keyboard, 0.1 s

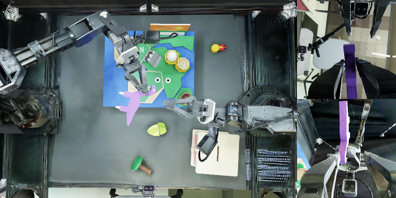R 39 550 17, -99 0 13, 0 -100 4, 37. L -24 565 53, 52 11 -85, 17 -99 -3, 15. Camera 861, -2 100 5, 100 2 0

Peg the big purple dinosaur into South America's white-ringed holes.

L> d2 r3 w5 q1 l1 x15
